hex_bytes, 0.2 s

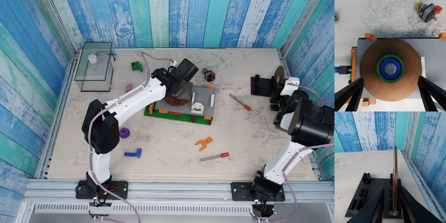R 496 851 614, 13 24 96, 99 -1 -14, 22. L 26 778 547, 9 84 54, 99 0 -17, 76. Camera 949, -1 87 49, 100 2 0

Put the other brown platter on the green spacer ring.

8018077F88058097F5BFF800800800800800800278
